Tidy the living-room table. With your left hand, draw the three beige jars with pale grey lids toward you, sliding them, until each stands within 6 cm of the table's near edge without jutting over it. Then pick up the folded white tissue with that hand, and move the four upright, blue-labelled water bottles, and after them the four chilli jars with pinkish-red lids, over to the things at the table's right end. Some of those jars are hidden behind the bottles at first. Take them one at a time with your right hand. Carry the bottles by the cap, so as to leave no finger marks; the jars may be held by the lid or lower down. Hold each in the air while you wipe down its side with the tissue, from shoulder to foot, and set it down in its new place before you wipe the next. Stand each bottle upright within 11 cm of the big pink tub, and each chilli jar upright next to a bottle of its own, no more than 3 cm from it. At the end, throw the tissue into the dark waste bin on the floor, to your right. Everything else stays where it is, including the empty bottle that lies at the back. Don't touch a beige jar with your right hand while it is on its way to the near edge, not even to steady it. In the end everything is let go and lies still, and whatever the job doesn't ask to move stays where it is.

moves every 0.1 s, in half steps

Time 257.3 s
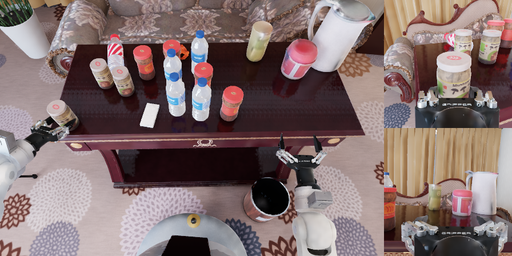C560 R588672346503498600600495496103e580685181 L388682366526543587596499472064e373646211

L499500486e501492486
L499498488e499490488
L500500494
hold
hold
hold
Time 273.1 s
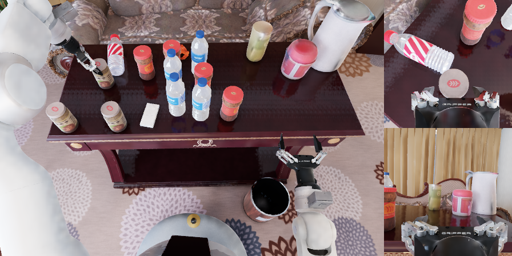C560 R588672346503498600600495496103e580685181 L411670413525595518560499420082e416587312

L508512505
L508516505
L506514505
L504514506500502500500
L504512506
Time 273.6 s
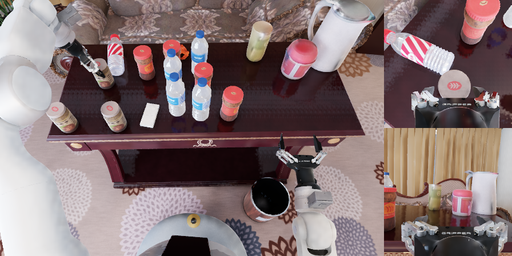C560 R588672346503498600600495496103e580685181 L412674413525595517560499420082e417589313

L506508504
L504502504502500500494
L504500504502500500494
L504498502500500498488
L502496502500498498488
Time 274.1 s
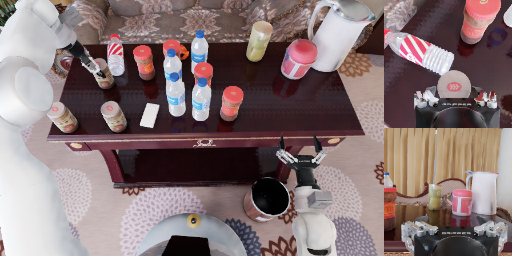C560 R588672346503498600600495496103e580685181 L413674414524595517560499420072e417590313

L502498502500498500488
L502498502500500500488
L502498500500500500488
L500500500500500500488
L500500500500500500494
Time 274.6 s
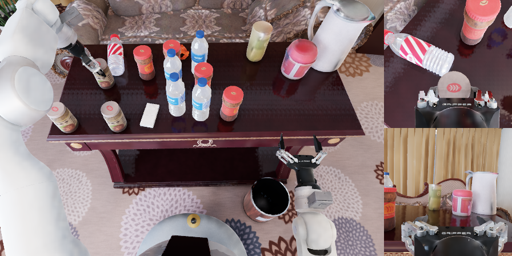C560 R588672346503498600600495496103e580685181 L413674414524595517560499420063e417590313

L498500500500500500494
L498500500500500500494
L500500500500500500504
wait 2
L499500484
L499500468
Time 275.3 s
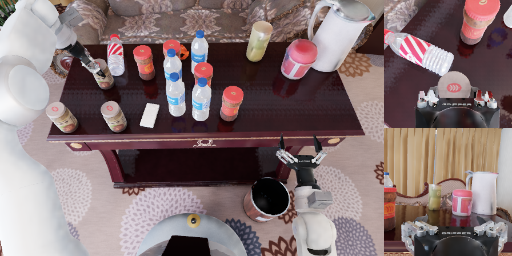C560 R588672346503498600600495496103e580685181 L413674412524595518560500420063e416587311

L500500448
L505500441
L505502437
L505502437
L503500438
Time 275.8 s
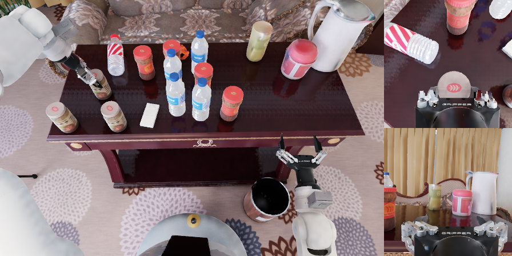C560 R588672346503498600600495496103e580685181 L413674398524595518560500420063e407573300

L503500438
L503500440
L503500440
L503500440
L503500442
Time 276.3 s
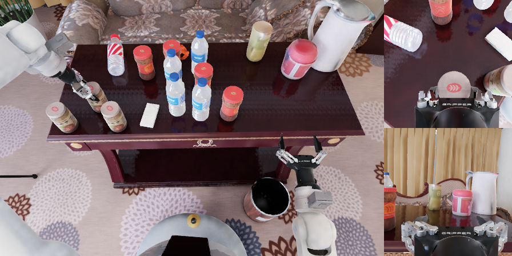C560 R588672346503498600600495496103e580685181 L413674384524595518560499420063e400564288

L503500442
L503500440
L501500464
L501500468
L499500466
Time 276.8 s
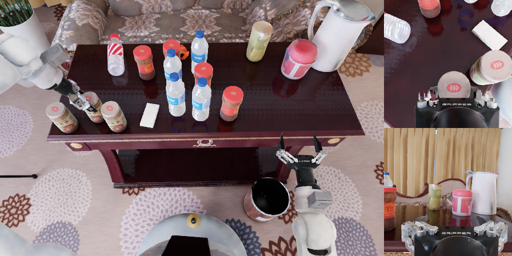C560 R588672346503498600600495496103e580685181 L413674373525595517560499420063e396560279

L501500464
L502500478
L501500482
L499500482
L499500482
